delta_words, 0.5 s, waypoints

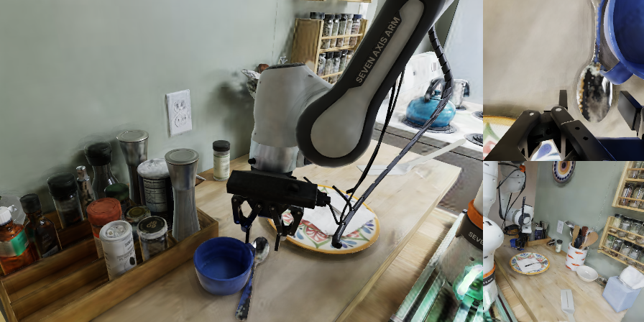R 61 432 474, -4 99 -11, -97 -1 26, 56. Camera 463, 2 46 89, 100 -4 0

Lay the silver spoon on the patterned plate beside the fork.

R left 4 down 15 away 3 tipnear 1 cw 1 close 1
